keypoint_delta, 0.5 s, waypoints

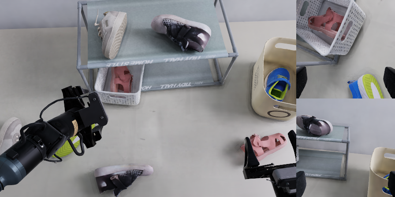R 288 613 178, -11 8 99, 99 -7 12, 100. L -159 682 286, 22 76 61, 35 52 -78, 100. Camera 855, 0 90 43, 100 0 0

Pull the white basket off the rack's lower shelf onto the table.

L580542583389522425496557460
